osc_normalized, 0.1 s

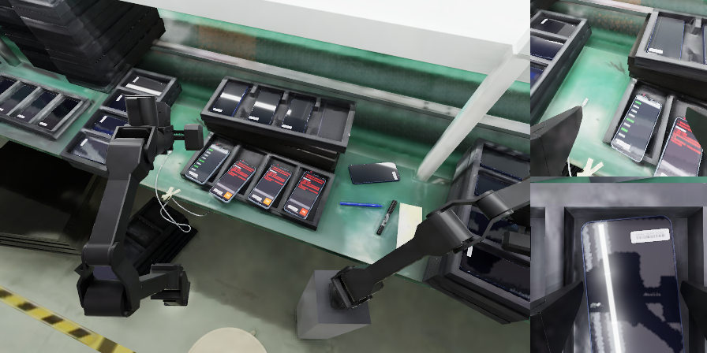R 137 -672 125, -17 -31 -93, -88 47 0, 80. L 356 226 277, 77 -1 -64, -1 -100 -1, 86. Camera -149 -35 866, 53 2 -85, 1 -100 -2

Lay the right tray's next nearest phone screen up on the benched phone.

[-0.001, -0.007, -0.006, 0.057, -0.038, -0.001, -0.86, 0.000, 0.000, 0.000, 0.000, 0.000, 0.000, -1.00]
